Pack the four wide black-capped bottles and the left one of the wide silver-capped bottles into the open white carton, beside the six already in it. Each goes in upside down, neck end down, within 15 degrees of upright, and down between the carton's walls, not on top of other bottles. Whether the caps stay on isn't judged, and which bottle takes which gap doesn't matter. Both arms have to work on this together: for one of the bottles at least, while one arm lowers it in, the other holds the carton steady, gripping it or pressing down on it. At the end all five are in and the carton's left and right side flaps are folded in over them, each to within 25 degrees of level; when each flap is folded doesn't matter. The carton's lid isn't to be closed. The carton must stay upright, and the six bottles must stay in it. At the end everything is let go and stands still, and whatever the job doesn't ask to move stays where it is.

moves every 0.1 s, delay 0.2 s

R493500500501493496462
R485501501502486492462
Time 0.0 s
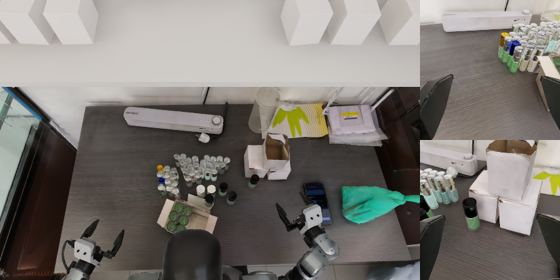C565 R562713294460529587592507540082e553720227 L424713275534526590594496466082e441722212

R480501501503481489476
R478501501503480488494e513490493
R478501501503480488500e516487492
R476499501504478489500
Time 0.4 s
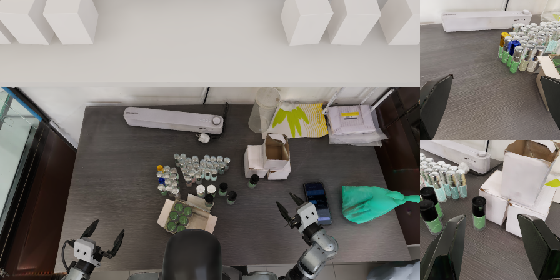C565 R557713295450532581585498553045e555719227 L424713275534526590594496466082e441722212

R476498502505479490500
R478499501504479490500
R478500501504479489500e516486504
R480501501504480488500e518483504
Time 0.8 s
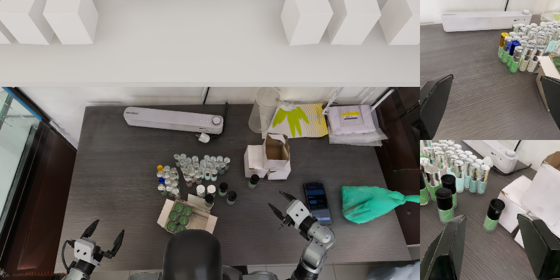C565 R550714295437537568568485572045e560715226 L424713275534526590594496466082e441722212

R478500500504480490500
R478499501504480491500
R479499501504480490500
R481500501504480489500e514482514
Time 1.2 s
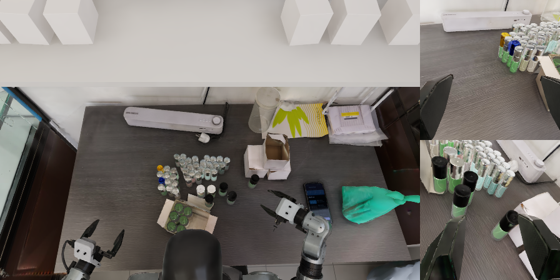C565 R542715295427545552545474585045e565710229 L424713275534526590594496466082e441722212

R482501500504481488500e515479513
R480500500504480490500
R479499501504480491500
R480500501503480490500
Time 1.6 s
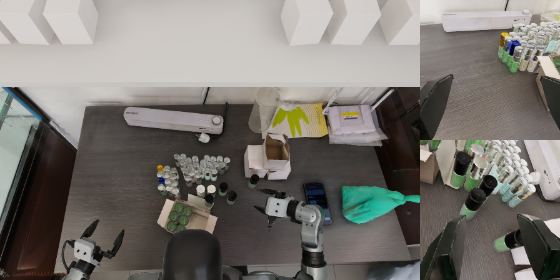C565 R536716295424555535518466592045e569705234 L424713275534526590594496466082e441722212

R482502501503481488500e507480522
R483502501503481488500e507477522
R482501500503481490500
R480501501503481491500
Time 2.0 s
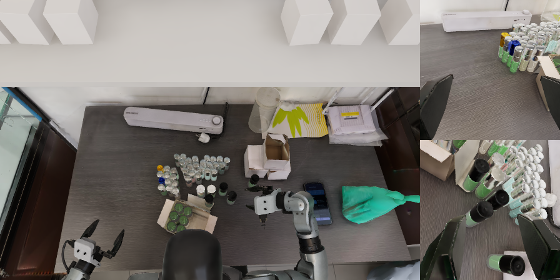C565 R528716295426564519490462592045e570701242 L424713275534526590594496466082e441722212

R483502501503481489500
R484503502503481489500e494485526
R484503502503482489500e493484526
R483503501503482489500
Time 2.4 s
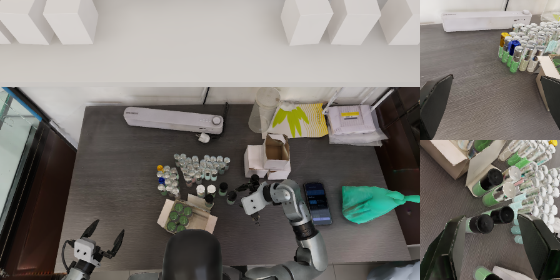C565 R521717295432573503463461584045e569696252 L424713275534526590594496466082e441722212

R482503501502481490500
R484503502503481489500
R485503503504482489500e485483526
R484503503504482488500
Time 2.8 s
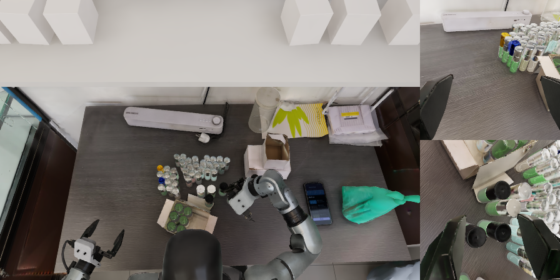C565 R514718295443582490439465571045e565692261 L424713275534526590594496466082e441722212

R485503503503481489500
R487503503503481489500
R491503503503482489500
R490502502503481490500
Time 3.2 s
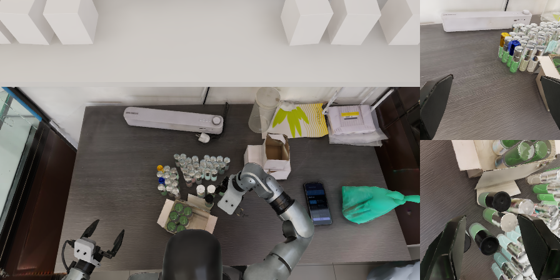C565 R509720296459590482419473552045e558687270 L424713275534526590594496466082e441722212

R491501502503481490500
R491500503503481490500
R492501503503482490500
R492501503503482490500
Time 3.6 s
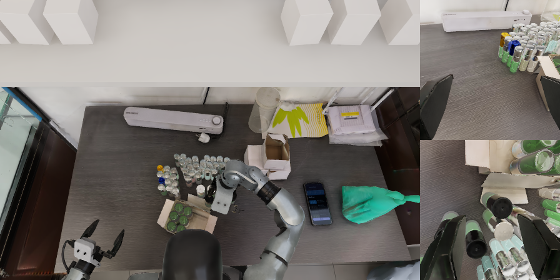C565 R506722296478595478406485529045e551680276 L424713275534526590594496466082e441722212

R492501504503482491500
R491501505504482491500
R494498505503489495500
R495498505503496498500
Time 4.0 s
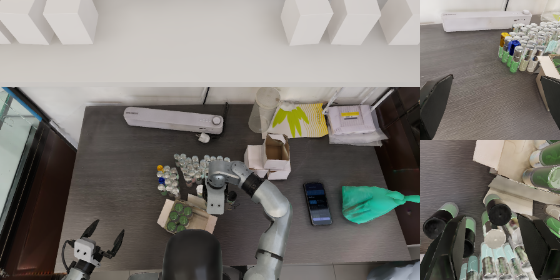C565 R503724296497597477400498505045e541676280 L424713275534526590594496466082e441722212

R494498505
R492498505e491487501
R493499506502501502500e491486500
R494500505
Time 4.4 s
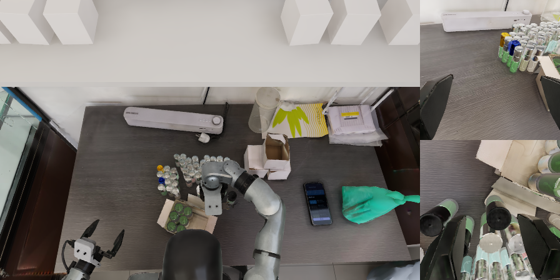C565 R502726296503597478400503497045e537675281 L424713275534526590594496466082e441722212

R494501503
R494496505502501502500
R495495505
R495494505502501502500
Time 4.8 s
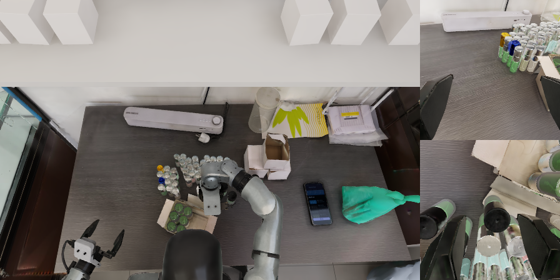C565 R502728296503597477400503498045e535673282 L424713275534526590594496466082e441722212

R496494505503501502500
R495493505503501502500
R496493505
R496494505
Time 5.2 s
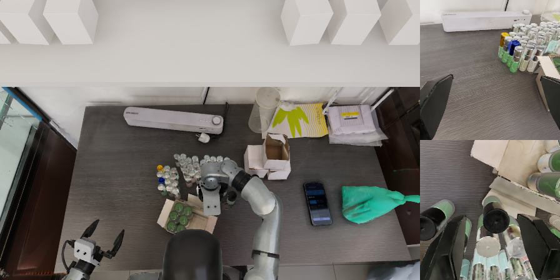C565 R501728296503597477400502498045e535673282 L424713275534526590594496466082e441722212

R497495504
R498497502
R498498500
hold
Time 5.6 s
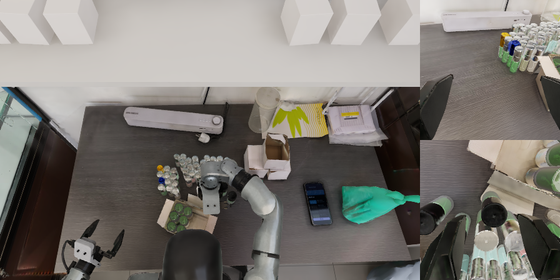C565 R501727297502598479400502499045e535672282 L424713275534526590594496466082e441722212

hold
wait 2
R499505502 L502499504500500500470
R497510504 L505499508500500500470
R499515504 L507499510500500500483
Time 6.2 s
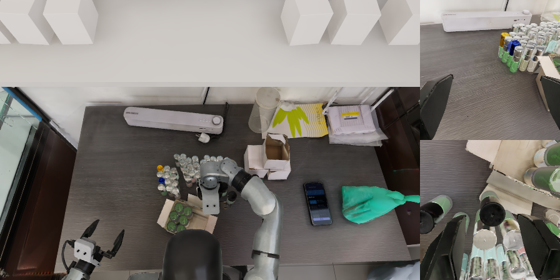C565 R500727297501598480400501498045e534672282 L424713275534526590594496466075e441722212

R501517502 L508499510e496496496
R502518500e493504501 L508499510e495495494
R502519500e492503501 L510498511
R504519500 L510497511499504498500
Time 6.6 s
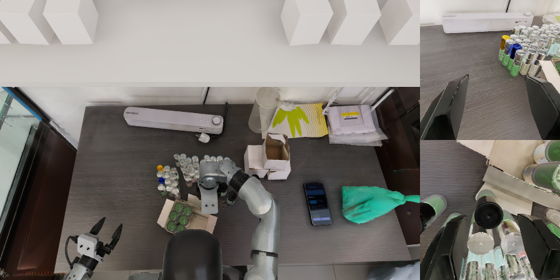C565 R499731298500598480400500499045e533675282 L426713278533526591594496467052e441722213

R504519500 L510498510497506495500
R504516500 L511499509496507493500
R504514500 L510500509496506492500
R504509500 L510500508496506492500
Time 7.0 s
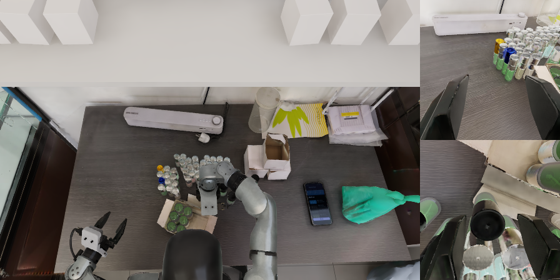C565 R499737298500598480400500499045e531676282 L430712282539526588592493462052e438721214

R504507500 L510500508495506492500
R503505499 L510500508495506492500
R503504499 L511500508495507492500
R503504499499499498460 L511500507496507492500e490495508
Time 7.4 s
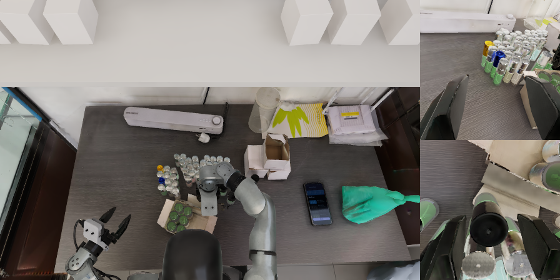C565 R499739298500598480400500499045e530677282 L433712285547527584588483456052e434720218

R504504499499499498460 L511499507496507492500e490495508
R503503500499500499470 L512499507496507492500
R503503499499500499471 L512499508496506492500
R502503499499500499471 L511499507495506493500
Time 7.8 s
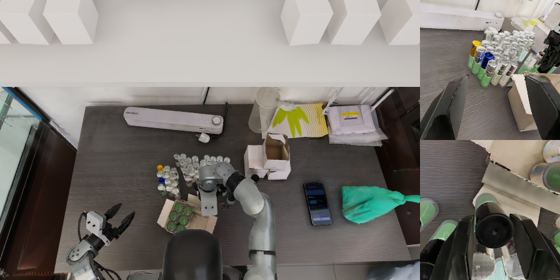C565 R499739298500598480400500498030e530678282 L437712288556527579583472451052e430719221

R502502499 L511499506495507493500
R501497497 L511499506495507493500
R501492496 L512499506496507492500
R500487495 L512498506496507492500
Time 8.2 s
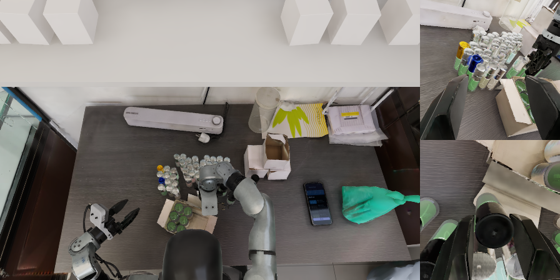C565 R499739298501598479400500498030e530678282 L441711290564525573576463446052e428718226

R496483497 L512498506496507493500
R496481498500502501490 L512498506496507493500e493494507
R496481499500505501490 L512499506496506493500e493494506
R496485500500504501490 L509497503498505494500
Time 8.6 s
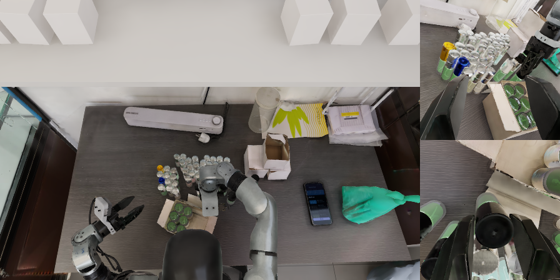C565 R500736297502598479400502498030e531675282 L445711293571523566568454443052e427718230

R496486499500504501490e501485498 L509497504498505494500
R496484500501505502490e501483498 L509496505498505495500
R498482500500507501490 L511496506497506494500
R498483499499508501490 L512497505496507493500
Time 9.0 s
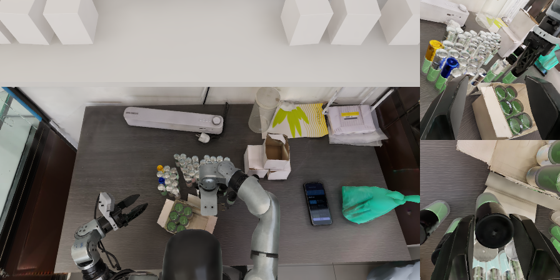C565 R500731297502598479400502503030e533671282 L448711294577520561560447441052e426717232

R497482499500507501490 L512498505496507493500e495494507
R497481500500507501490 L513497504496507493500e494493506
R497481500500507501490 L513496504497507492500
R497481500500507501490 L513495505497507491500
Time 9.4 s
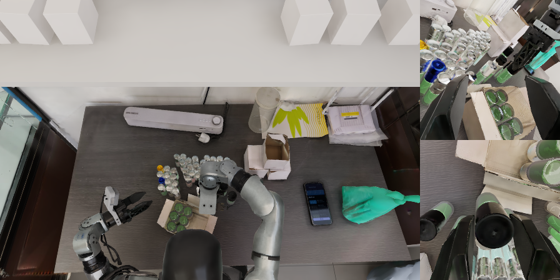C565 R500725297499598479401502512030e534666281 L452711296583517554552439440052e425716236

R497481500500507501490 L512495505498507492500
R496481500500507501490e499483495 L513495504497507493500
R496481500500507502490e498483494 L513496504497507493500
R497482500500507501490 L513496504497507492500e497494508
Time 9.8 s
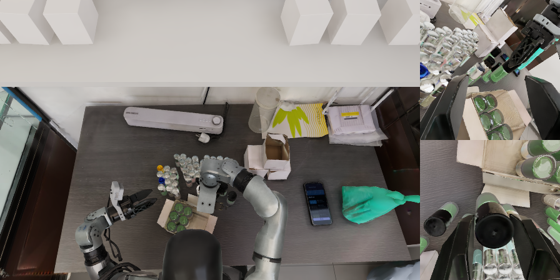C565 R500720297498598479402503521030e535662279 L457711298588511547541432439052e425715239

R499487499503507508490 L513496503497507492500e496494507
R500489499506508515490 L513494504497507492500
R502491498509507519490 L513494504497506492500
R500493496510506519490 L512494504497506492500
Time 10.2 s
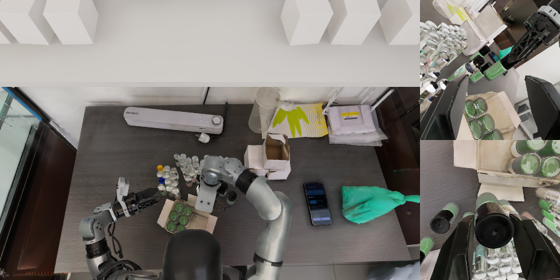C565 R500714297491598482405497530030e538657277 L461711299592506539530426440052e424714242

R500492496510505519490 L513495503497507492500
R499492496510505519490 L513494503497507492500
R499492497510505519490 L513495503497507492500e500496511
R499492497510506519490 L512495503497507492500e500495510
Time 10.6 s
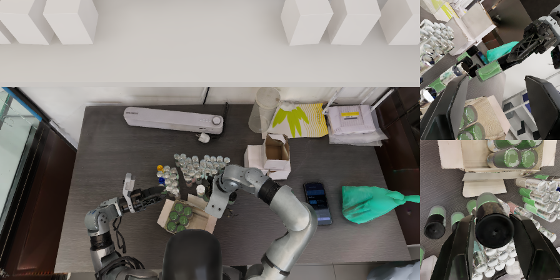C565 R501712296466594494412471538030e550655270 L466710300595499532519421442052e426714246

R500492497510506519490 L512493504498507492500
R500493496510506519490 L513493504498507492500
R500493496510505519490 L513494503498506492500
R500493496510505519490 L512495503498506492500
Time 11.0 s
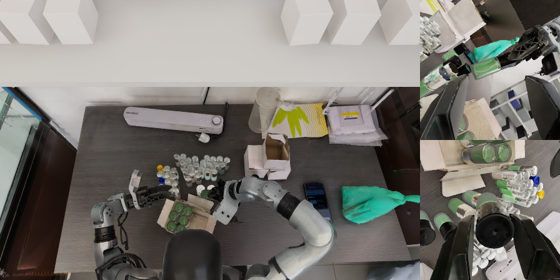C565 R503709295445583510426447541030e561656262 L470710301597492524507417445052e426713249

R500492496510505519490 L512495504498506492500
R500491496510505519490 L512495504498506493500
R500491496510505519490 L512495503497506493500
R500491496510506519490 L512495503498506493500
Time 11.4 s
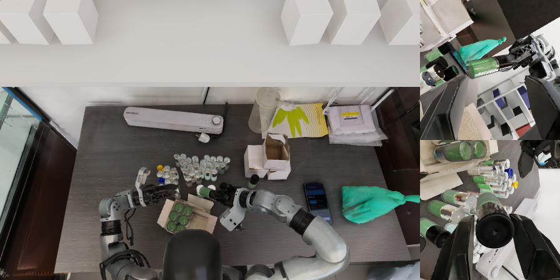C565 R504707295429566524445427540030e567660253 L475709302597484517495414449052e429714253

R499489497510506519490 L512490503498507493500
R497487498510506519490 L512486504498507493500
R497485499510506520490 L512483505497507493500
R497485499510506520490 L512483504497506492500
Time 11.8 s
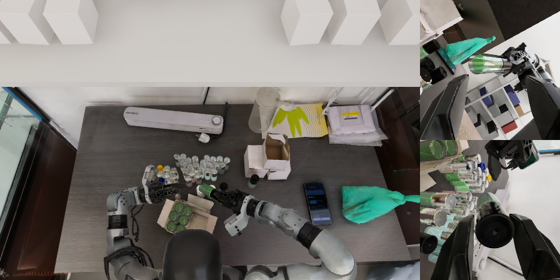C565 R505704294419544538468412534030e571662247 L480708302596476511484413454052e432714257

R498484499510506520490 L512482504497506492500
R498484498510506519490 L512481504498507491500e506491514
R498484498510507519490 L512481504498507492500e506489515
R497485498510506520490 L512481504497507492500
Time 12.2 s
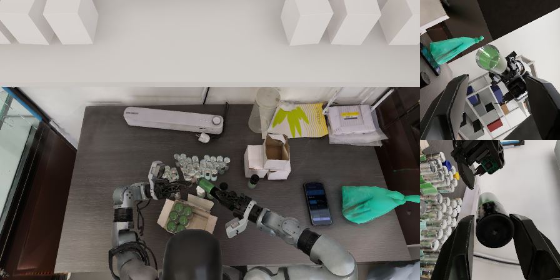C565 R504699295415519549493403525030e572664246 L484704304595469505473412460052e435713262

R498490498506504513490 L508485503499504494500
R499494498503501506490e501505501 L504489502500502496500
R499496497 L501492501502501498500
R496496497 L501492501502501498500
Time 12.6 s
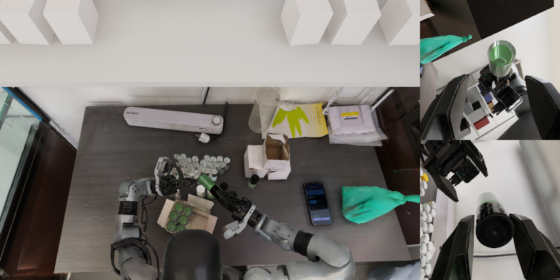C565 R504695295418499557513402517030e571665248 L488701305593463501465413466052e437710266

R495494497502498501490 L500492501502501498500
R496497497 L500492501
R498499497 L500494500
L500496500
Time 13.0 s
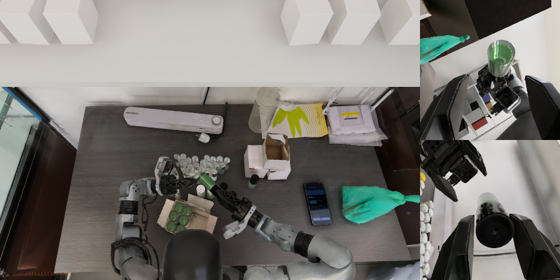C565 R504695295418497557514402516030e572666248 L488700305592461500464413466052e438710266

L500496500
L500497500
hold
hold
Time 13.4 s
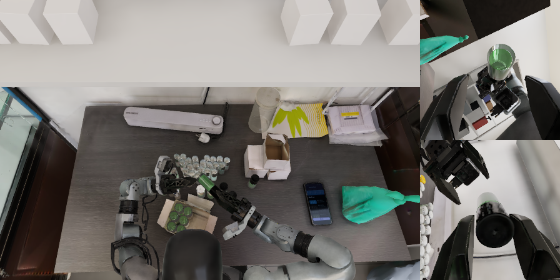C565 R504694294417497556514402516030e572666248 L488699305592461500463414465052e438710267

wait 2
L504498501
L508495501
L511493501
L512492501
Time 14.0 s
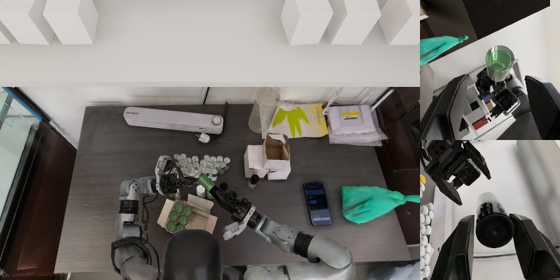C565 R504695294417497556514402516030e572666248 L489699305592461500463414465052e438710267

L511492501
L511492501
L511493501500500500493
L512492501500500500493e501498502
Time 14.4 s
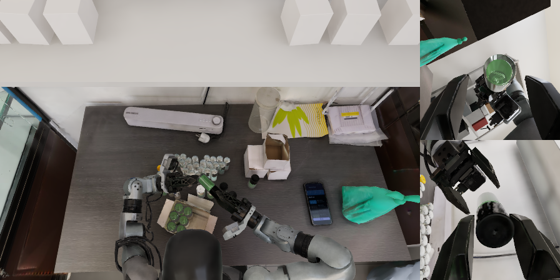C565 R504695294417497556514402516030e572666247 L493696305592461500463414465052e441711268

L508494500500500500491e498497501
L506497500500500500494
L504499500
hold
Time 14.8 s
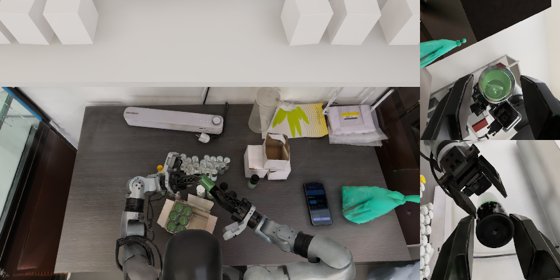C565 R504695294417497556514402516030e572666247 L496694306592461500463414465042e441710268

L501500500500500500460
L501501500500500500460
L501500500500500500471
L501500500500500500471
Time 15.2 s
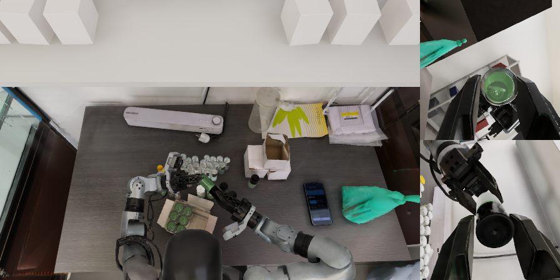C565 R504694294417497556515402516030e572666248 L497694306592461500464414465029e441710268

L500500500500500500471
R500501501500500500514
R500501501500500500513
R500500501500500500510
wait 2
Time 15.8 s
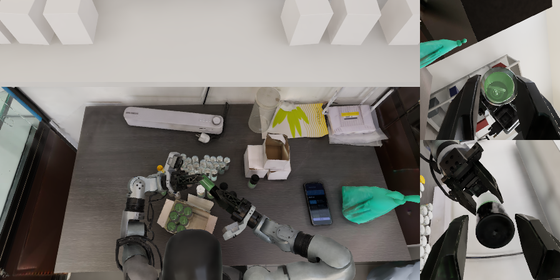C565 R504694294417497556514402515041e572666247 L497694306592461500464414465029e441710268

hold
R505501498499499500500
R511501496497499499500 L498500501
R515502495495500499500 L498500502
R515504494494500499500 L497501504
R514504493495499499500 L498502504
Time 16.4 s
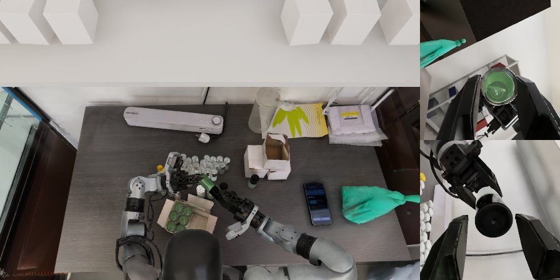C565 R506694294418498557514402517041e572665245 L496693306592460500463414465029e441710269

R514505496497499499500 L496504498506502504490
R514506499 L494506493513504506490
R513508503 L494509489517506509490
R513508506 L495509487518507510490
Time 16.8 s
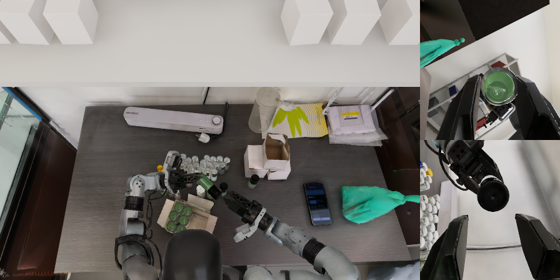C565 R512695293417501556513403521041e573664240 L495693306592461497463415462029e441708270

R509511508 L495509487518507510490
R505513509 L495509488519506509490
R500514510492501499500 L495509488519506509490
R498513511486501497500 L495508487519506509490
